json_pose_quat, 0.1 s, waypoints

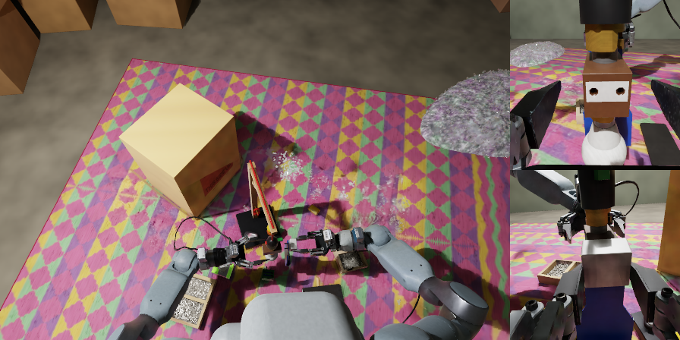R 371 -82 286, -1 99 -11, 100 1 -1, 38. L 363 21 278, 13 -99 1, -99 -13 0, 75. Camera 42 43 1476, 48 0 -88, -3 -100 -2
{"right": {"position": [0.371, -0.082, 0.286], "rotation": [0.476, -0.527, -0.529, -0.465], "gripper": 0.038}, "left": {"position": [0.363, 0.021, 0.278], "rotation": [0.469, 0.529, -0.466, 0.532], "gripper": 0.075}}

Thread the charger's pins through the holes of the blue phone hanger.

{"right": {"position": [0.370, -0.081, 0.286], "rotation": [0.476, -0.528, -0.527, -0.465], "gripper": 0.000}, "left": {"position": [0.365, 0.009, 0.278], "rotation": [0.473, 0.532, -0.463, 0.527], "gripper": 0.076}}
